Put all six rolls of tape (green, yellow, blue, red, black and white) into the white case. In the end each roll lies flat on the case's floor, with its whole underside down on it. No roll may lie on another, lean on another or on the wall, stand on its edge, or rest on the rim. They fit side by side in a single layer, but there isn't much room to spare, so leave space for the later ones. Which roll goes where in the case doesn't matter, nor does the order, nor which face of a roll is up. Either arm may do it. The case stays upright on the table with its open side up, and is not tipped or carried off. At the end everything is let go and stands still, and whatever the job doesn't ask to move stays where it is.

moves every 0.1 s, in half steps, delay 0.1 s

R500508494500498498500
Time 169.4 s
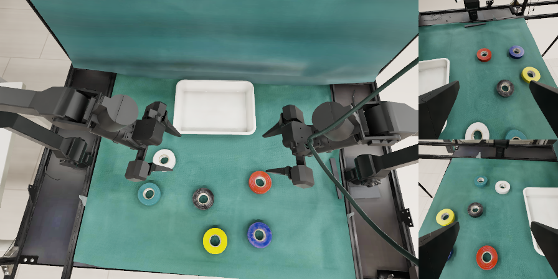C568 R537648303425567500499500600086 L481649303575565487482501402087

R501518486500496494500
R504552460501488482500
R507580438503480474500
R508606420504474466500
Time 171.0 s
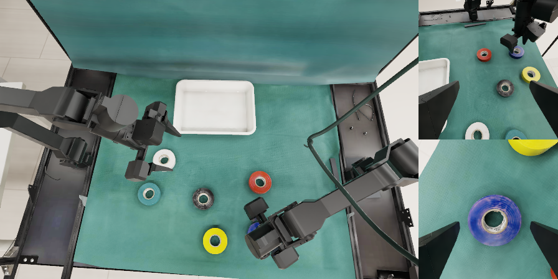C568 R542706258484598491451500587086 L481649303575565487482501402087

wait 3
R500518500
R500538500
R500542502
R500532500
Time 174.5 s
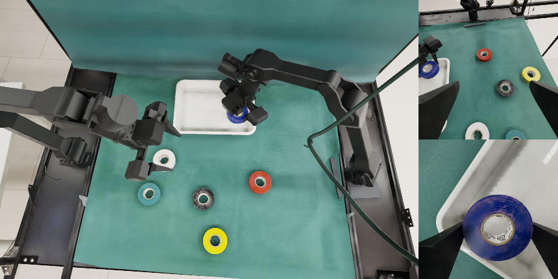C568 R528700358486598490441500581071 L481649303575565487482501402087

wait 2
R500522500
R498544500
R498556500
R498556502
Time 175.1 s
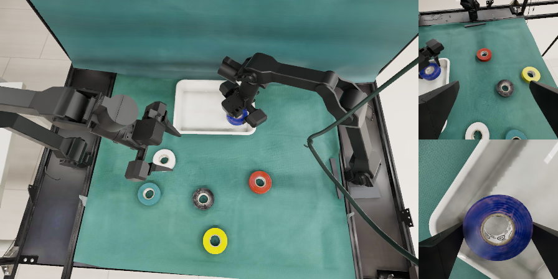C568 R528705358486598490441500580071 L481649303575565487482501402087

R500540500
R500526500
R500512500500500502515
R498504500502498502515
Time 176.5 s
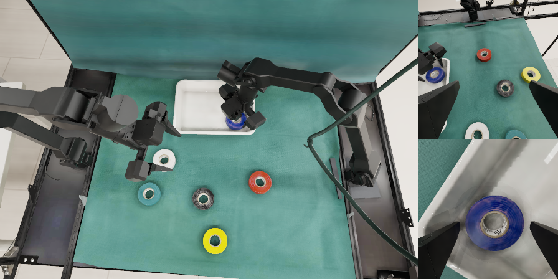C568 R528706358485598490440499580085 L481649303575565487482501402087

R521470435500518500500
R531494398498528500500
R538506370498536500500
R543504360498540500500
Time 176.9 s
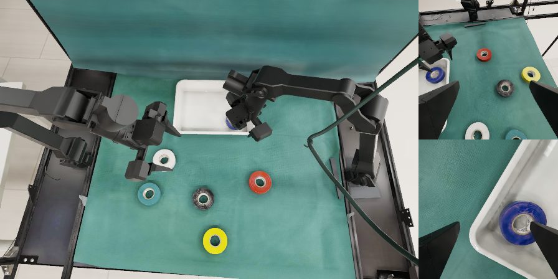C568 R533701343485598492452499588085 L481649303575565487482501402087

R545506354498542500500
R545508356496542500500
R542518368498538500500
R538528378498536500500
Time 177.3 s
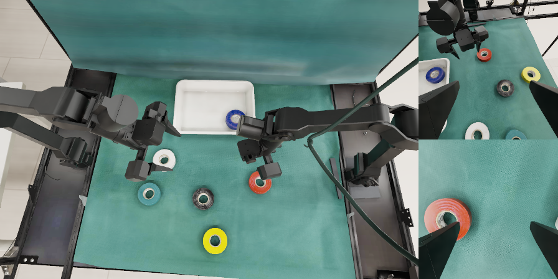C568 R541702314483598496479500598085 L481649303575565487482501402087

R526526421498524500500
R516518457500512500500
R505508486
R502504496
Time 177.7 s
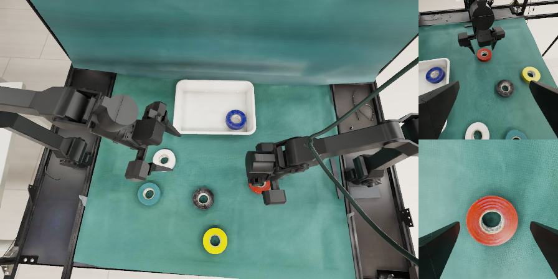C568 R545706300483598499493500600085 L481649303575565487482501402087

hold
hold
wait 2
R500518498
R500538498
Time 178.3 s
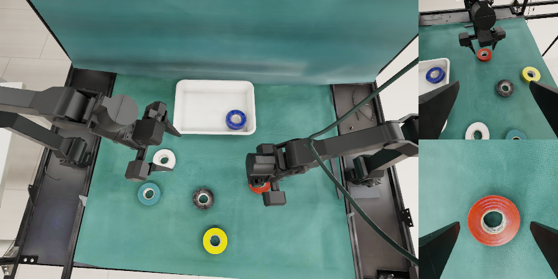C568 R546706300483598499494500600085 L481649303575565487482501402087

R500542502
R500534502
R500518500498500500460
R500508500498502500460
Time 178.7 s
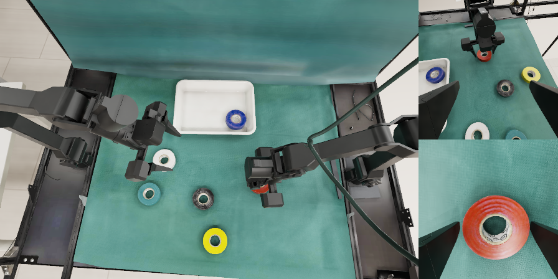C568 R546713300482598499493500600079 L481649303575565487482501402087

R500502500500500500460
R500500500500500500460
R500488502500500500460
R500476504500502500460
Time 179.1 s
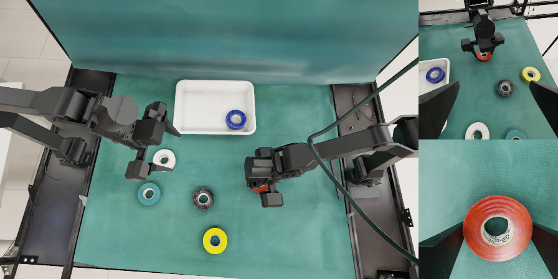C568 R546714300482598499494500600070 L481649303575565487482501402087

R495456526500508500490
R488442551500514500490
R478444595500526500490
R472452625500536500490
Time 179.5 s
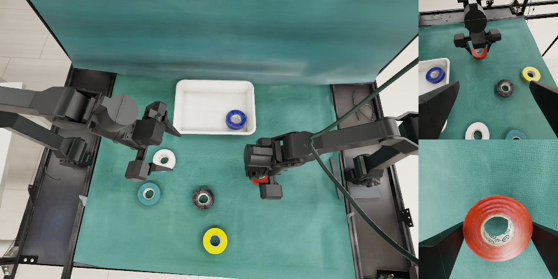C568 R544705307483599500501500600070 L481649303575565487482501402087

R469470646500542502490
R467486646502542502490
R465496646502540500490
R467496646500542500490
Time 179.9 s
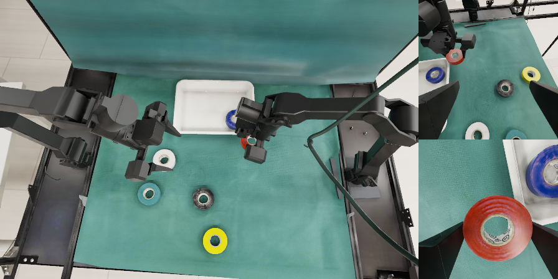C568 R537700335483598505529500596070 L481649303575565487482501402087

R467494646500542500490
R467494648500542502490
R470494636500538500490
R472494625500534502490
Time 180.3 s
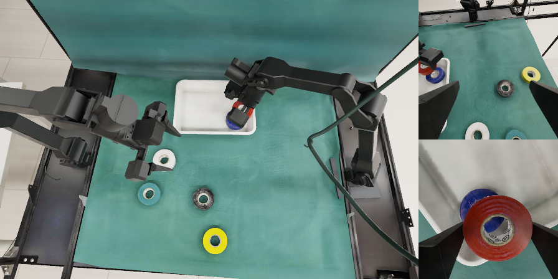C568 R531700364485598509555500584070 L481649303575565487482501402087

R482496583500524500490
R490498545500514500490
R495498514
R498500504
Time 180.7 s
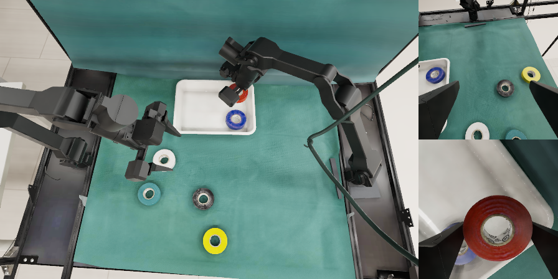C568 R528700379487599511567500575070 L481649303575565487482501402087

hold
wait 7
R500522500
R500544500
R500556502
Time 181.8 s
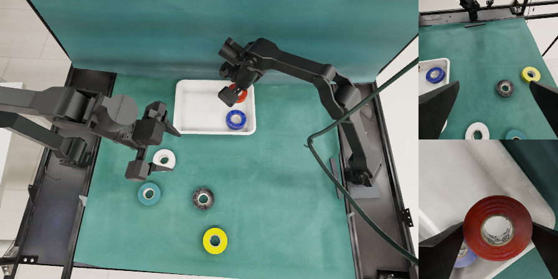C568 R527702379487598511567500574070 L481649303575565487482501402087

R500556502
R500542500
R500528500
R500514500500500500516
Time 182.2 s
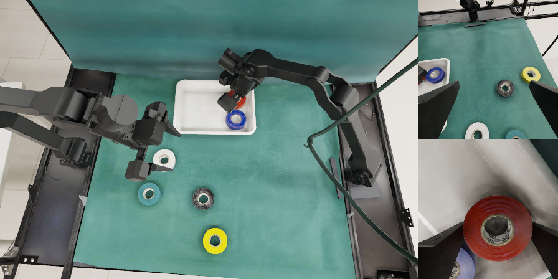C568 R527712379487598511567500574070 L481649303575565487482501402087

R500506500500500500516
R500502500500500500516
hold
hold
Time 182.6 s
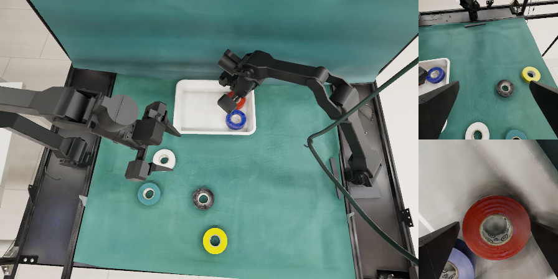C568 R527713379487598512567500574085 L481649303575565487482501402087

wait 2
R502486500 L496510498500502504500
R500468500 L492518494500502506500
R519442485 L477552487505506518500
R539424470 L463580480505510528500
R572418447 L453604474508514534500
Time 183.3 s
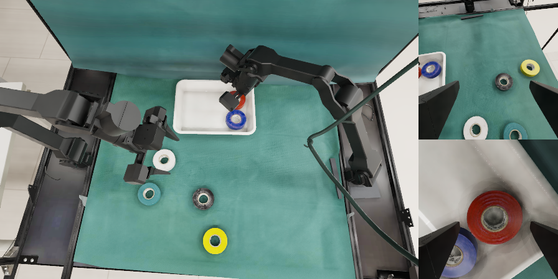C568 R530705378487598512567500574085 L478656302569571486479502402087

R593418430 L449612470510516536500
R599434425 L447614471510514538500
R593450432 L447612473512514537500
R560474455 L447614473512514537500
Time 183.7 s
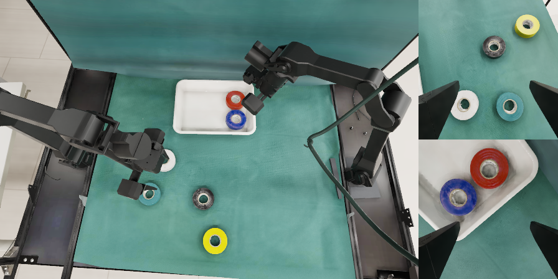C568 R547689365486598512567500574085 L467678296547587486469501405087

R533492474 L447614473512514537500
R512500491 L449606474512512535500
R504500498 L455596476511512529500
L471564483509508520500
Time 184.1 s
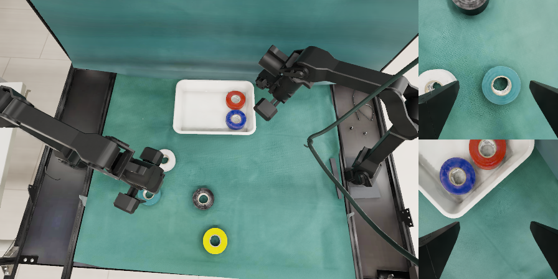C568 R553687360486598512567500574085 L456699292523597490460500409087

L486534491505504512500
L496510496
hold
hold
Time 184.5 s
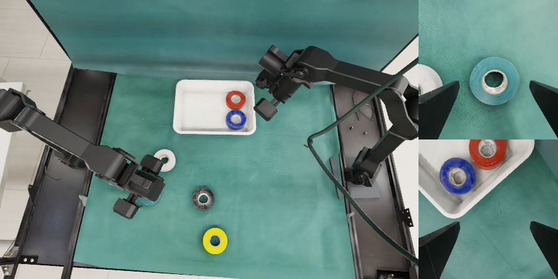C568 R553687360486598512567500574085 L453706290515599493457500410087

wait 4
L498520500
L496540500
L498544500
L500534500
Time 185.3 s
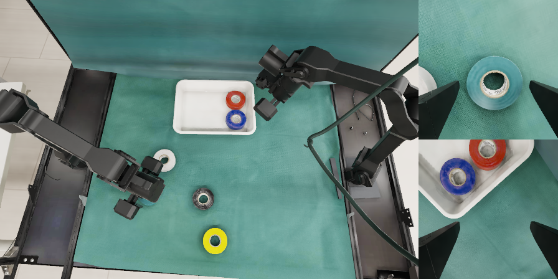C568 R553687360486598512567500574085 L453710290515599493457500410087

L500520500500500500460
L498508500500500500460
L500502500500500500460
L500502500500500500460
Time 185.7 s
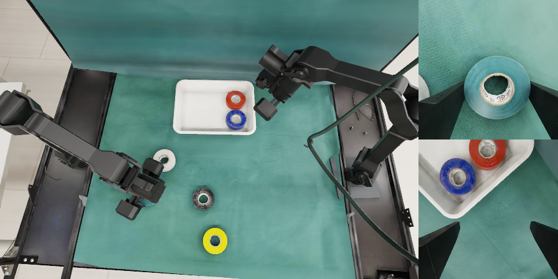C568 R553687360486598512567500574085 L453714290516599493457500410068

L500488502500500500460
L498476502500500500460
L513456523500502500490
L522444545502504500490
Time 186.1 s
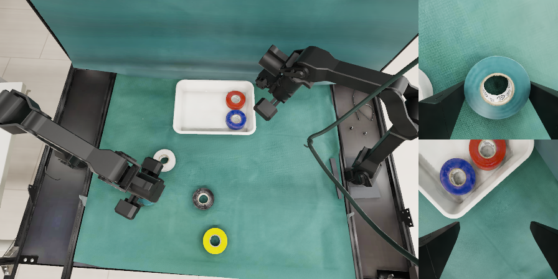C568 R553687360486598512567500574085 L453711291515599493457500410067

L542442584502508498490
L553450608500510498490
L564470625500512498490
L564486625502512500490
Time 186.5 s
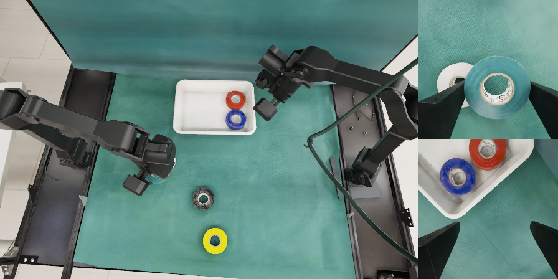C568 R553687360486598512567500574085 L462701308515599493453501412067

L564494627502512500490
L564496627500512500490
L564496627500512498490
L564496627502512498490
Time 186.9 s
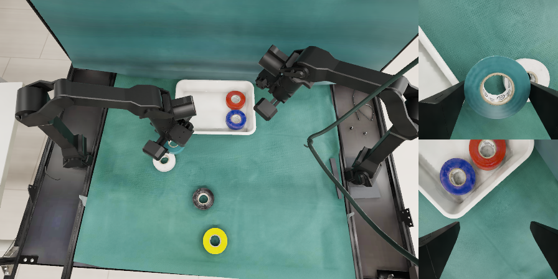C568 R553687360486598512567500574085 L474700333513599491446500416067

L560496617502510500490
L555494608500510500490
L537496570500506500490
L522496539
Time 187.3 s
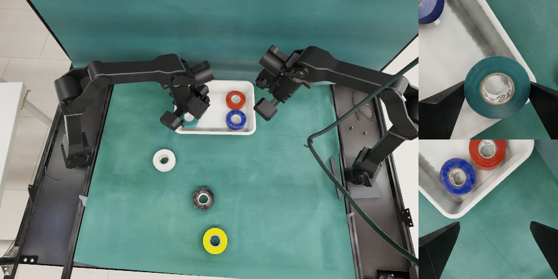C568 R553687360486598512567500574085 L485700356513599490440500420067

L509500512
L502500504
hold
hold
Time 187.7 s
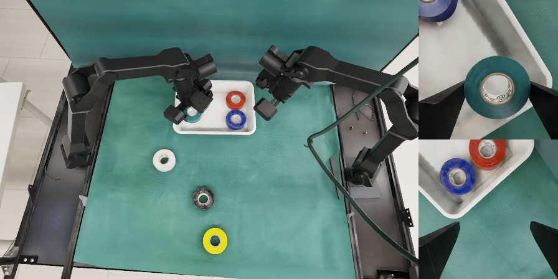C568 R553687360486598512567500574085 L487700359513599490440500420067

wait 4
L502522502
L504542504500502498490
L504554504
L502554502
L502540502
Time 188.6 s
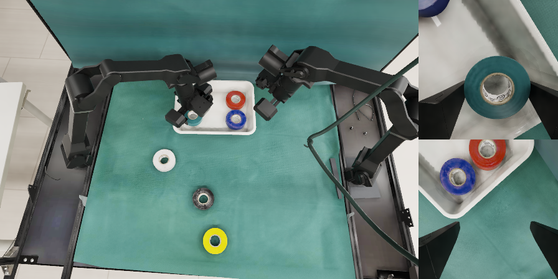C568 R553687360486598512567500574085 L488708359513599490439500421067

L500528500
L502512500500500500520
L500504502500500500520
L500502500500500502519
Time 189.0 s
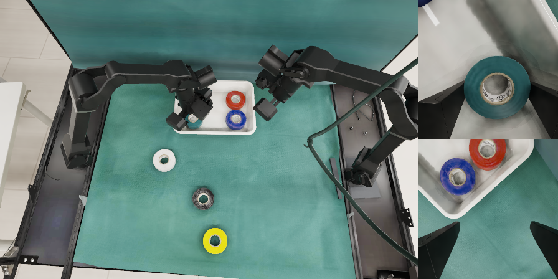C568 R553687360486598512567500574085 L488713359513599490439500421076

hold
hold
hold
hold
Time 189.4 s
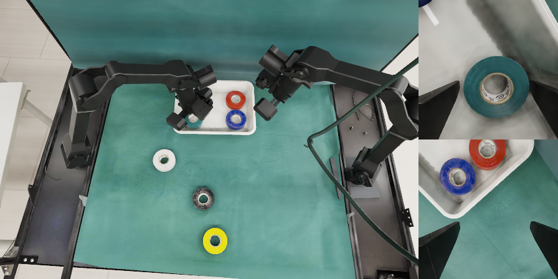C568 R553687360486598512567500574085 L488713359513599490439500421086

hold
L500476498
L500452498
L503432476500500498500
L506426452498500496500
L514456409496500494500
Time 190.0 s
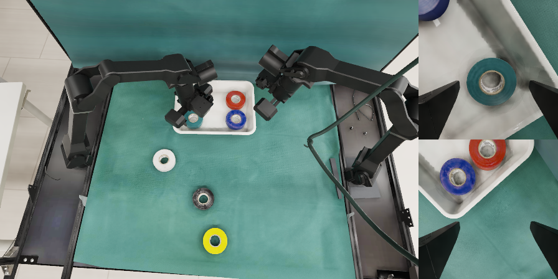C568 R553687360486598512567500574085 L488703356513599490439500421086

L516484383494500492500
L518508365494500492500
L518510365494500492500
L518514363494500492500
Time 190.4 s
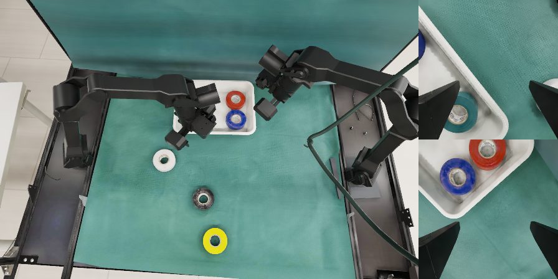C568 R553687360486598512567500574085 L491700333518598487439500421086

L518516365492500492500
L520516365494500492500
L518516365494500492500
L516514375494500494500
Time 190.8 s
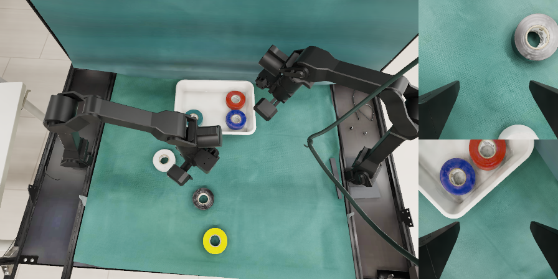C568 R553687360486598512567500574085 L495703306523596483439500421086

L515514385494500494500
L510508425
L508502458
L505500488
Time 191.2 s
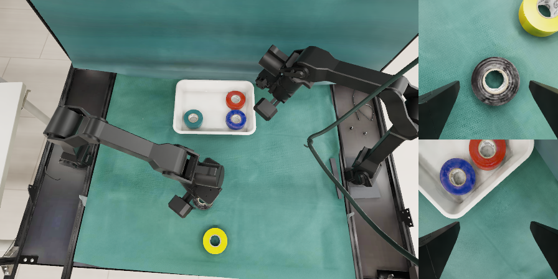C568 R553687360486598512567500574085 L497706286526594480439500421086

L500502496
hold
hold
hold
